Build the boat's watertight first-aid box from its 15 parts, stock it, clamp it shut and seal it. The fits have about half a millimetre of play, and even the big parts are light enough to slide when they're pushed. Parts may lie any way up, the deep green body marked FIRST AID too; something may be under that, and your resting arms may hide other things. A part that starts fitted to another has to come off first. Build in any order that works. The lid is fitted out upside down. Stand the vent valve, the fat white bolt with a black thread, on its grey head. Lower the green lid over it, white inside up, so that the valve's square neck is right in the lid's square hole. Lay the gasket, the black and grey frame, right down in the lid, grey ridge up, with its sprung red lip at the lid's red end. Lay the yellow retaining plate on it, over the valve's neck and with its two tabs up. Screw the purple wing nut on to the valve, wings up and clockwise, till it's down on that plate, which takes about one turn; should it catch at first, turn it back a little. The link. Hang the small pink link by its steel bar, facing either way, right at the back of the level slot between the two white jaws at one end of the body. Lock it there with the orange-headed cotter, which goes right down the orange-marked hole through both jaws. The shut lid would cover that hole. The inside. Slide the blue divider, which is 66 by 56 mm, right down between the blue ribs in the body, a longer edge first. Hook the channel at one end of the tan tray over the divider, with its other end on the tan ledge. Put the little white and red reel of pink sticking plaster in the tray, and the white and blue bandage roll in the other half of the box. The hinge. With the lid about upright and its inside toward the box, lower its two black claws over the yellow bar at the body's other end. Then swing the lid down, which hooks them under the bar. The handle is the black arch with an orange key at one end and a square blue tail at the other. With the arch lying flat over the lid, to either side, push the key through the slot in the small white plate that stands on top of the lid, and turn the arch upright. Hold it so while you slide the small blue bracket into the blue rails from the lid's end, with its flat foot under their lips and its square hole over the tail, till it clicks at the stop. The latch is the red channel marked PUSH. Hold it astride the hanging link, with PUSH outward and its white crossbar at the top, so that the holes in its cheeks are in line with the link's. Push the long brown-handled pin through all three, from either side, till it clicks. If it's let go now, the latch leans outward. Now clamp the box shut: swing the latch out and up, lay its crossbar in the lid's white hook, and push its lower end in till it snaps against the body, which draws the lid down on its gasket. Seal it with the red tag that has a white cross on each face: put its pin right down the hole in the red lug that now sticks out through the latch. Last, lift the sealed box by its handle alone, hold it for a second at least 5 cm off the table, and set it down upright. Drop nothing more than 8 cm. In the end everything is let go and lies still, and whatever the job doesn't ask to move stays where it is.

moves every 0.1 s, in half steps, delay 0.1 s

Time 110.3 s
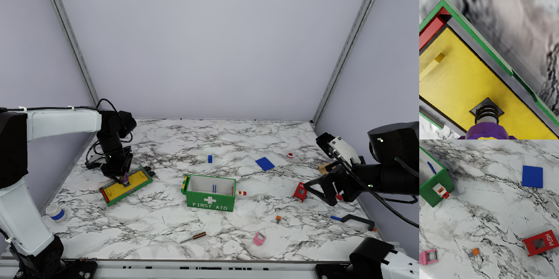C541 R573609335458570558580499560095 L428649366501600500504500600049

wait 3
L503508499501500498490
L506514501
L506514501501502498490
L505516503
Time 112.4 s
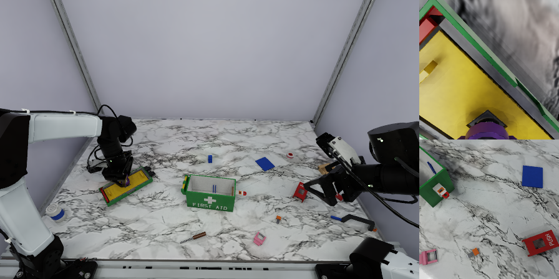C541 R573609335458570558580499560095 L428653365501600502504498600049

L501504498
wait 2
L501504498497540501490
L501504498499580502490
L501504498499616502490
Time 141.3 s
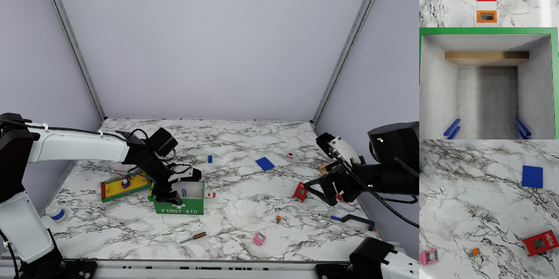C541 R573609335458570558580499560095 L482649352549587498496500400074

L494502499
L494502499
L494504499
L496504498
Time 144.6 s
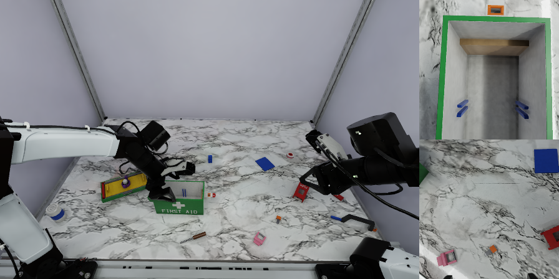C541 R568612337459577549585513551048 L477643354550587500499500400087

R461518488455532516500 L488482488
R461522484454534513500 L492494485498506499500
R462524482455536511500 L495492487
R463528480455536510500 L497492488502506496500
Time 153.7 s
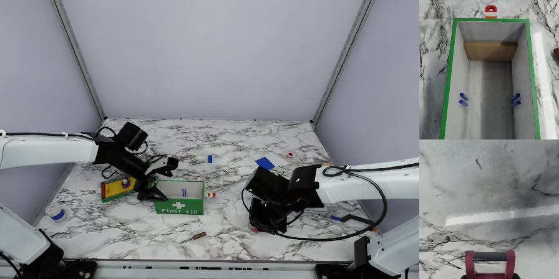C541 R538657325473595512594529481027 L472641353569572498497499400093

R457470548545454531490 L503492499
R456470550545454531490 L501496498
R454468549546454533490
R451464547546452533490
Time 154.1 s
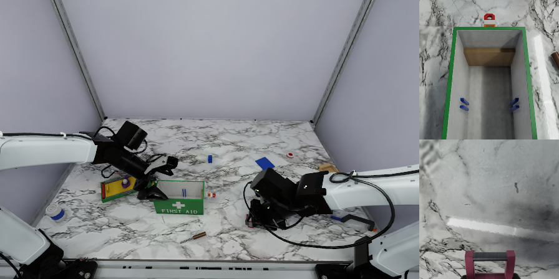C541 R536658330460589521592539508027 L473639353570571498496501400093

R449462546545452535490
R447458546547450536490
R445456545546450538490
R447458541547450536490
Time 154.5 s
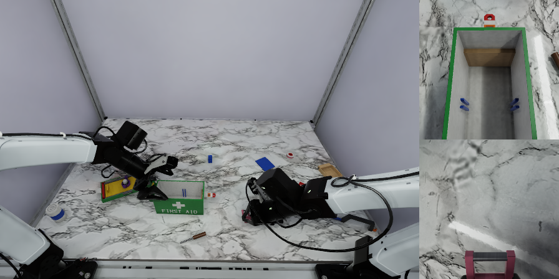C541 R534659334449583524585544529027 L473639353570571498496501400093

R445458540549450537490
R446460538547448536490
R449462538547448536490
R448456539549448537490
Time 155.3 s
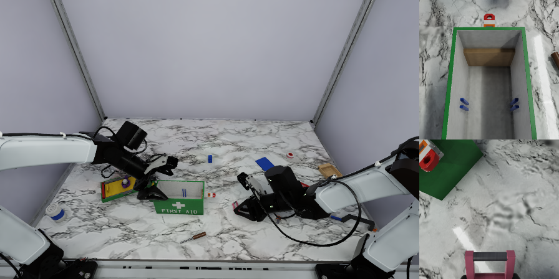C541 R527660342425563520555543571027 L472639353570571498496501400093

R454452531553446538490
R451450532554446539490
R450446534555446542490
R448444539557446543490
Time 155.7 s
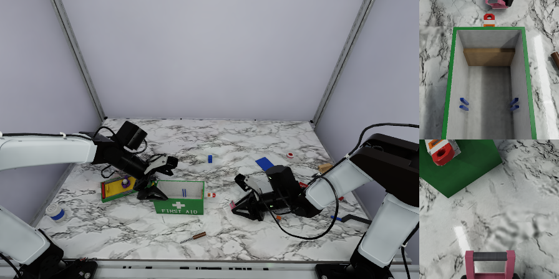C541 R524663345415552510532536588027 L472639353570571498496501400093

R452448539557446543490
R456454537556448540490
R465454527546458533490
R472458522543464530490
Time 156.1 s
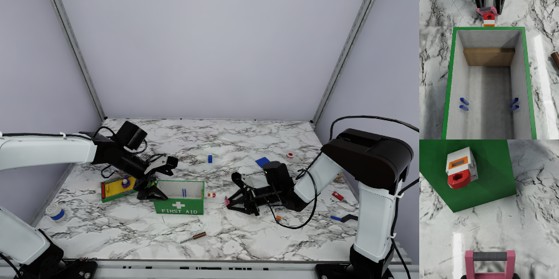C541 R520663349409541500512525596027 L472639353570571498496501400093

R475462519538468527490
R475466524536468526490
R478468523533472525490
R481470522531474524490
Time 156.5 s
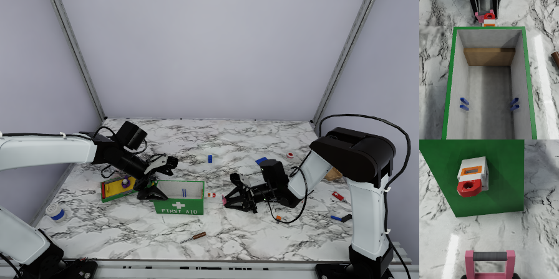C541 R517663351407535493498514599027 L472639353570571498496501400093

R482474518531472524490
R484474519527476522490
R488476516523482518490
R493476510515488514490
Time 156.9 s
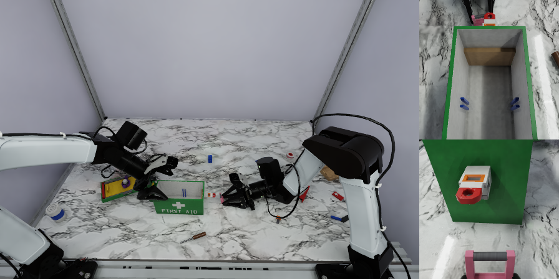C541 R515663353405530487488505599027 L472639353570571498496501400093

R493476510512490512490
R495476511510492511490
R494476513510492511490
R495478511509494509490
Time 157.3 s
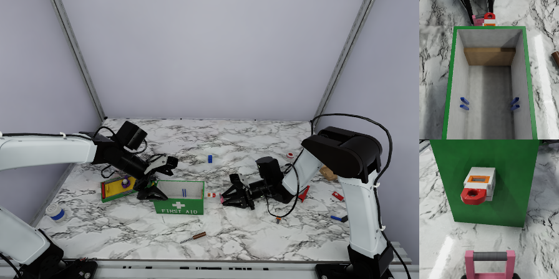C541 R515662353405528485485502599027 L472639353570571498496501400093

R496482509507496508490
R496488503505498504490
R497492501
R499496502
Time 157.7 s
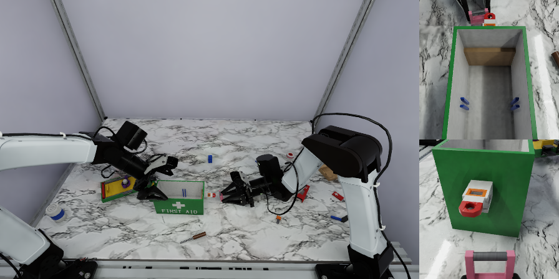C541 R515660354405526484483499599027 L472639353570571498496501400093

hold
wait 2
L515510501
L531520499501500498500
L530520501
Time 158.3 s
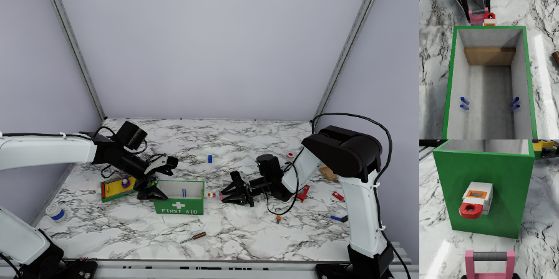C541 R514660354405525484483498599027 L473639353570571498496501400093

L531526504
L526530510
L522526510
L523526509
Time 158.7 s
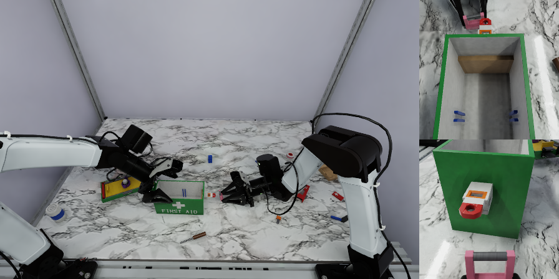C541 R514660354405525484483498599027 L476642352570571498495502400093

L523524509
L523524509
L521526508497500501500
L520526505
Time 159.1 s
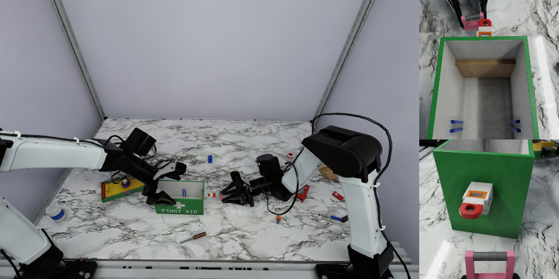C541 R514660354405525484483498599027 L479644352570571498495502400093

L520524505
L520518505
L516514508
L512512508
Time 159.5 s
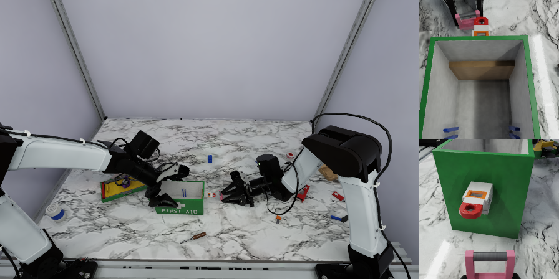C541 R514660354405525484483498599027 L481646351570571497495501400093

L507512508
L507512508
L506514505
L506514505
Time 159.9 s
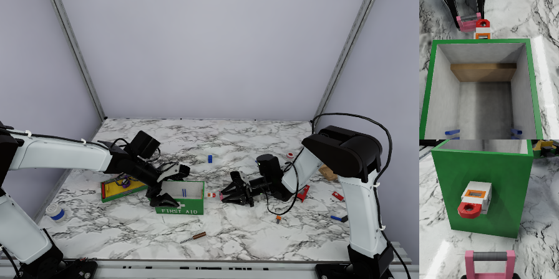C541 R514660354405526484483498599027 L481646352570571497495501400093

L506510505
L505504504
hold
hold
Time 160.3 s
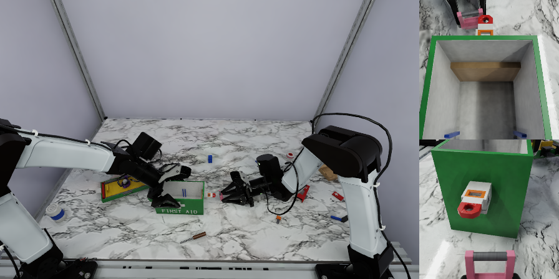C541 R514660354405526484483498599027 L481648352570571497496500400093

hold
hold
L500498500500500500460
L500498500500500500460
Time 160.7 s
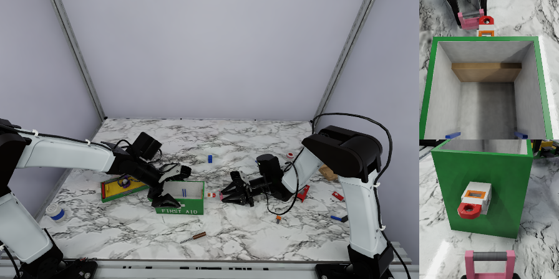C541 R514660354405525484483498599027 L481648352570571497496500400086

L500498500500500500460
L500498500500500500460
L500498500500500500460
L500498500500500500460
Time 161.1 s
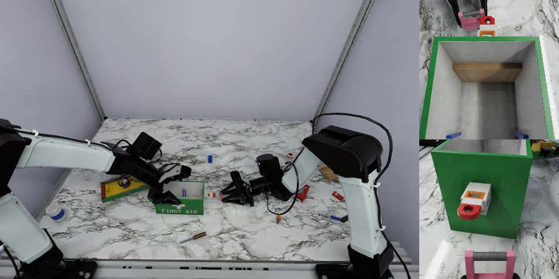C541 R514660354405525484483498599027 L482648352570571497496500400074

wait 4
R489498495
R480496490
R474496490
R472494489
R475492492
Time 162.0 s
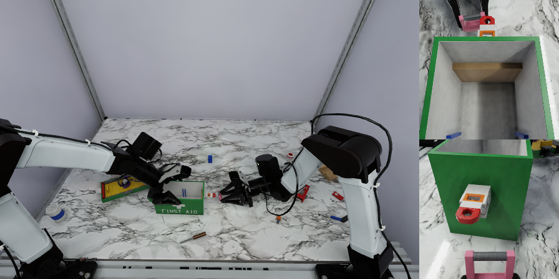C541 R513660353405526485484499599027 L482648352570571497496500400074

R478490494
R479488497
R478486496
R479486497505498503490
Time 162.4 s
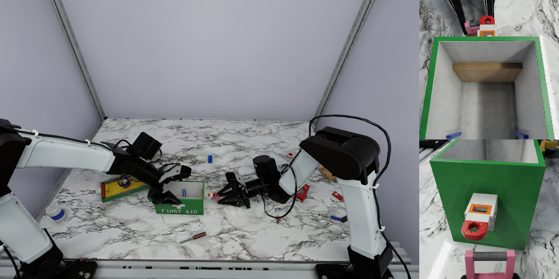C541 R511659352405526485484500599027 L482648352570571497496500400074

R483488498505498503490
R488490503505498503490
R489490504
R489490504
R489490504
R489492504
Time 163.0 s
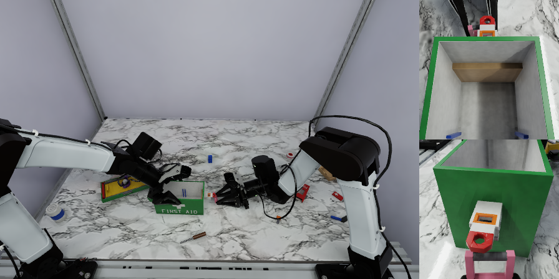C541 R509659351405526484484500599027 L482648352570571497496500400074

R492494503
R497498501
hold
hold
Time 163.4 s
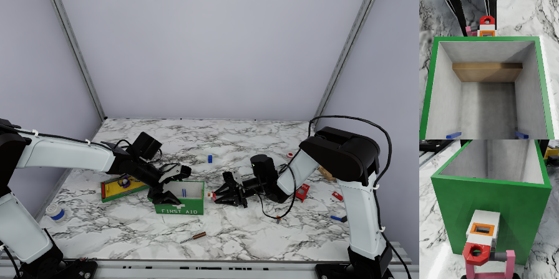C541 R508658351405526484483498599027 L481648352570571497496500400074

hold
R500500500
R498498499
R497498496
R495496496
R496496494
R496496494
R497496492
R497496492
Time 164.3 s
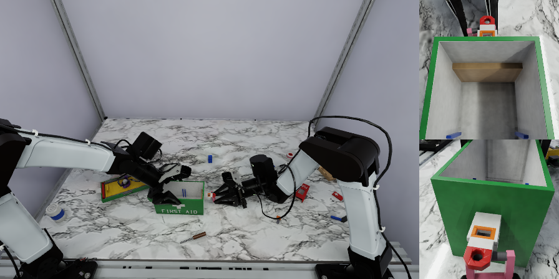C541 R508658351405526484483498599027 L481648352570571497496500400074

R498496490
R498496490
R499496488
R499498488
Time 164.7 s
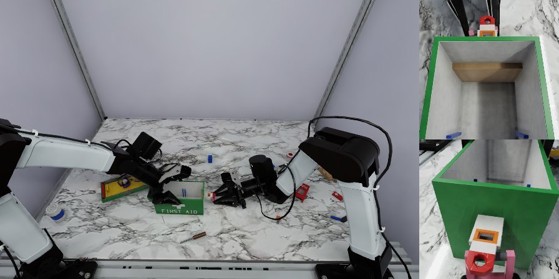C541 R507658351405527485483497599027 L481648352570571497496500400074

R499498488
R501498489
R501498489
R503498490
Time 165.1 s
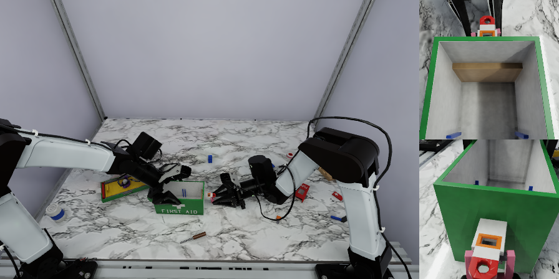C541 R506658350405527484483497599027 L481648352570571497496500400074

R504498491
R504498491
R504498491
R503498493
R502498492
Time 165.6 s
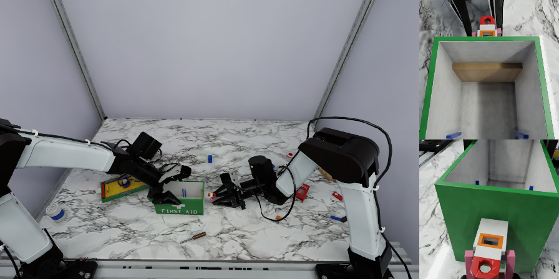C541 R506658350405526485484498599027 L481648352570571497496500400074

R501498494
R500498496
hold
hold
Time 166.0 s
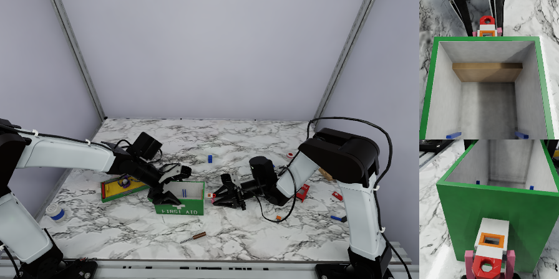C541 R507658349405526485484498599027 L482648352570571497496500400074

hold
R495498496
R491500496500500500490
R490500497500502500490
R490498497500504500490
R492500498500506500490
R494500499500506500490
R494500499502506501490
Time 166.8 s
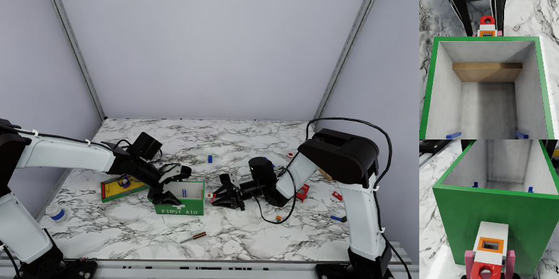C541 R506658349404526487486498599027 L482648352570571497496500400074

R494500499500506500490
R494500499500508500490
R494500499500508500490
R496500500502508501490
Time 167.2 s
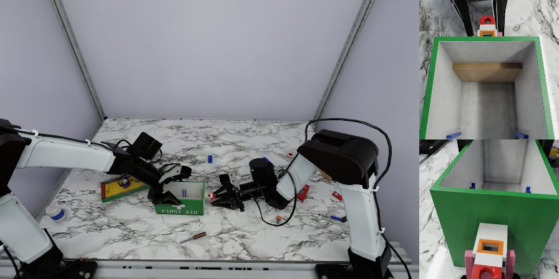C541 R506658349404526490489498599027 L482648352570571497496500400074

R496500500502506501490
R496500500502506501490
R496500500500506500490
R496500500500508500490
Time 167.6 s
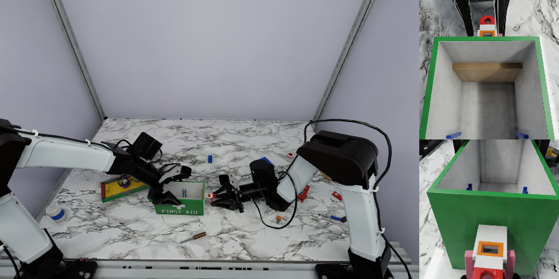C541 R505658349404526493492498600027 L482648352570571497496500400074

R496500500500508500490
R497500501500508500490
R497500501500506500490
R499500502500506500490
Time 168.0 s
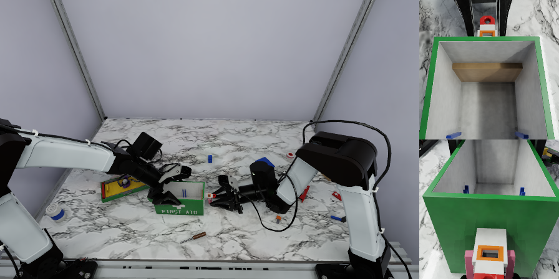C541 R505658349404526497496498600027 L482648352570571497496500400074

R499500502500506500490
R499500502500508500490
R498502504500508500490
R498502504501508498490
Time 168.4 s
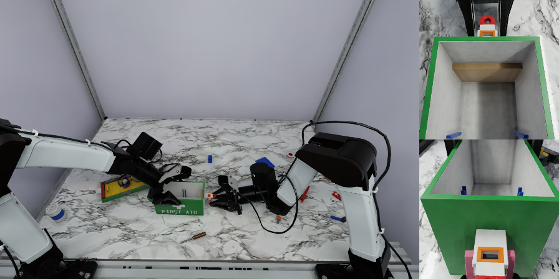C541 R504658349404526499499498600027 L482648352570571497496500400074

R497502505501508498490
R494502504501506498490
R492502503
R494502504
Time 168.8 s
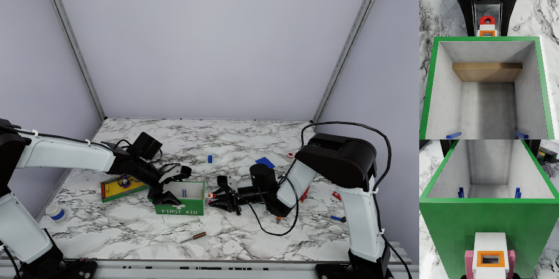C541 R504658349404527502501498600027 L482648352570571497496500400074

R494502504
R495502502
R495502502
R495502502
R495502502
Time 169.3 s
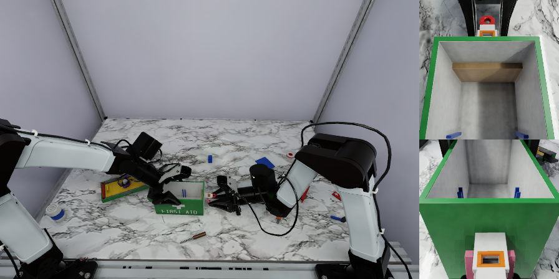C541 R504658349404527503502498600027 L481648352570572497496500400074

R496502503
R496502503
R496502503
R496502503
R496502503
R496502503
R496502503
R497500501
R500500500
R499500502500500500515
R500500500500500500515
R500500500500500500514
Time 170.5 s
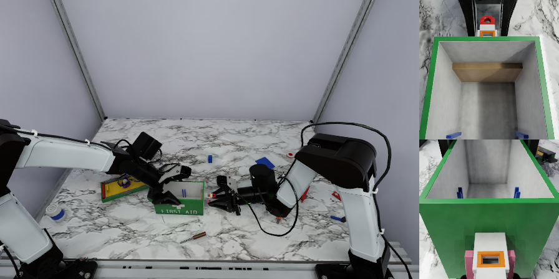C541 R503657349404527502502498600034 L481648352570572497496500400074

R503502508
R507502512
R507502512
R506502510
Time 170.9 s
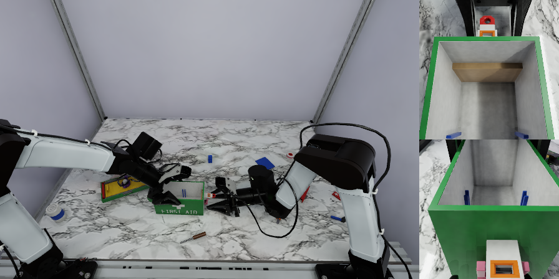C541 R502657348404527502501497600041 L481648352570572497496500400074

R504502506
R504502506
R504502506
R503502504
hold
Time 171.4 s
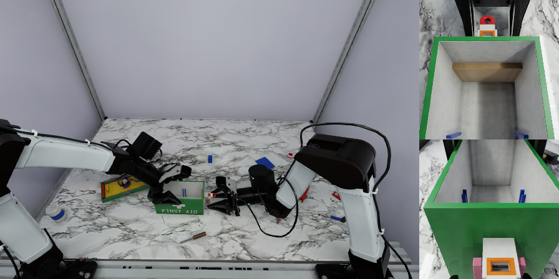C541 R503657349404527502502497600041 L482648352570571498496501400074

hold
hold
hold
L501502498498502499515
